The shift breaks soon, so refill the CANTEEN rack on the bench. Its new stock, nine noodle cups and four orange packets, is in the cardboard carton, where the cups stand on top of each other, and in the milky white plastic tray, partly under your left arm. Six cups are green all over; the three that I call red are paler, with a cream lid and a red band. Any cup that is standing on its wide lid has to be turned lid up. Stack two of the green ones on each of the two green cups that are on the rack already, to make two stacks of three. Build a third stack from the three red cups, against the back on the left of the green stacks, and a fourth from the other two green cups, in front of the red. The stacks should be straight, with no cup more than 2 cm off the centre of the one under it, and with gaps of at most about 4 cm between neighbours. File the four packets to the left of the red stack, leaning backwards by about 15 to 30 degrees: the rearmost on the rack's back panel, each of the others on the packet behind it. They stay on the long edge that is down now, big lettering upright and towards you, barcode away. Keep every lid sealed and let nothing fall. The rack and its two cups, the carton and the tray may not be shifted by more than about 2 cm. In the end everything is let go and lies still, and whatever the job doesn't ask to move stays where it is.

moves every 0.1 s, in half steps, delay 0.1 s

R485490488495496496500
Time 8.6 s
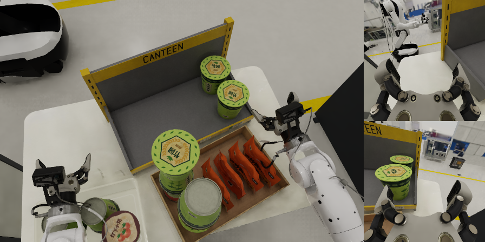C563 R567675360462496593592486537127e617678228 L414678315482499598597518518126e444678176

R472480474489490493500
R452458456486482490500
R440448446483478487500
R431432440481476485500
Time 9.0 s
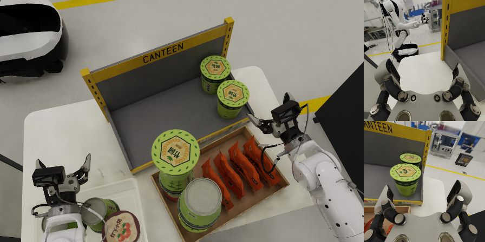C563 R560670354455507589588485546127e619677228 L414678315482499598597518518126e444678176

R430428437478474484500
R430418436479472484500
R433416434481472485500
R433418432479472484500
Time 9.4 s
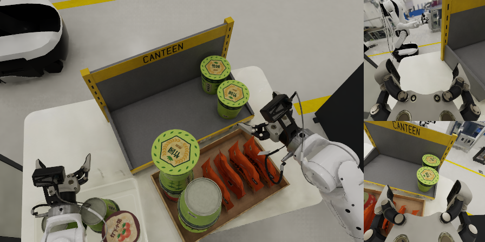C563 R545655339440531574574486566127e623673239 L414678315482499598597518518126e444678176

R432416432479472484500
R430420431481474485500
R426424428481474485500
R420432422482476483500e470428625
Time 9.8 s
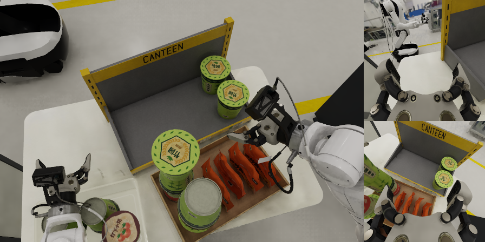C563 R531641324432550554559491581127e620664260 L414678315482499598597518518126e444678176

R418436422484476483500e471406623
R415450423484478481500
R411456424484480481500
R419470432488484482500e470368579
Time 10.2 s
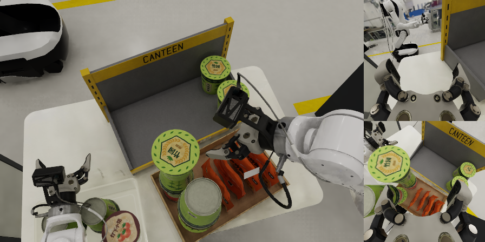C563 R512629307431564535544498590127e612646282 L414678315482499598597518518126e444678176

R428476443492488483500e457388559
R443486458495492488500
R456490470496494493500
R479498486497496495500e487470511
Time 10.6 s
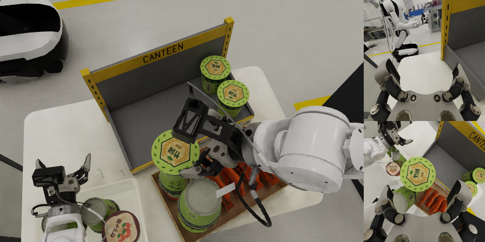C563 R500626298435571528539500592127e606628292 L414678315482499598597518518126e444678176

R495500496e501482504
hold
hold
hold
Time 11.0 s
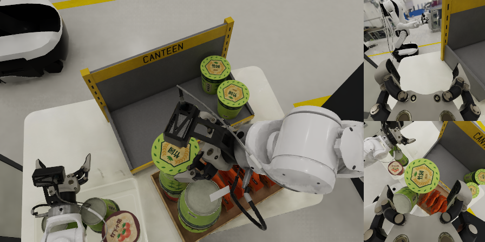C563 R500626297435572527538499593127e604626293 L414678315482499598597518518126e444678176

R488518505
R479534509
R476542506e504494499
R478536504e510484501
R487530509
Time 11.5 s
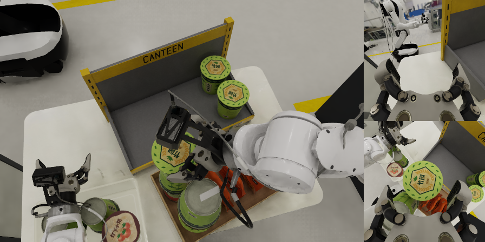C563 R495632299435571527538499593127e604626293 L414678315482499598597518518126e444678176

R493518504
R493514502e508480500
R491514504e510474501
R494514507
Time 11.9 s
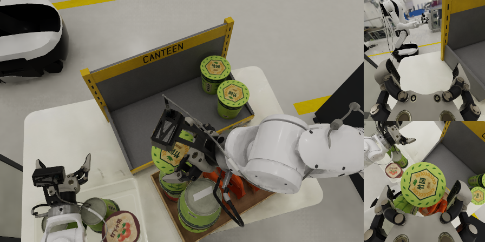C563 R493636299435571527538499593127e605624293 L414678315482499598597518518126e444678176

R493514504
R493512504
R491514502e502488501
R491514502e504484501
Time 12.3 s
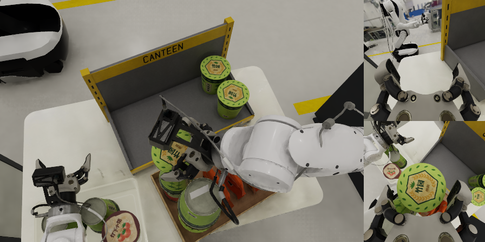C563 R492638300435571527538500593127e606622293 L414678315482499598597518518126e444678176

R499506504
R501502502
hold
hold
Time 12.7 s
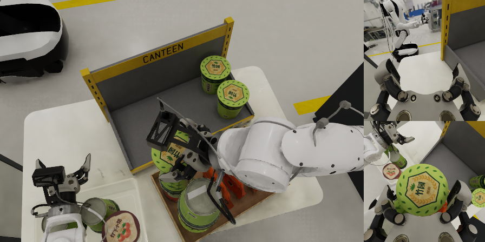C563 R491639300435572527538499593127e606621294 L414678315482499598597518518126e444678176

hold
R500500500500502500460 L500500500500500500478
R500500500500502500460 L500500500500500500478
R499500498500500500460 L500500500500500500485
R499500498500500500460
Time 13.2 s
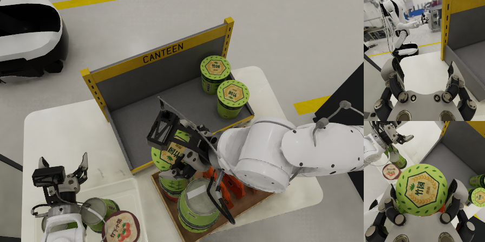C563 R491639301436572527539500592116e606621294 L414678315482499598597518518106e444678176

R501500498500500500460
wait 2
R500486500 L519490493496506501500
R500472500 L535480487489512501500
R506446522 L558462478484522504500
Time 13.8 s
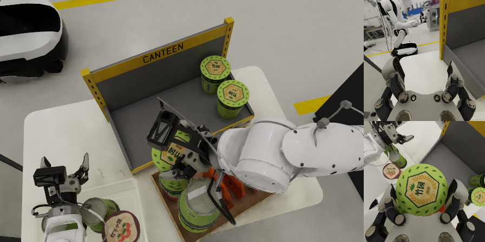C563 R492638300436572527538499592116e606620294 L417678315485502599597518514104e443678175

R515428545501504502490 L572452472480528505500
R527438584501508502490e522460496 L583438469476532504500
R536458605499510502490e529468491 L587432470476534504500
R544480620500514500490 L588424472476536506500
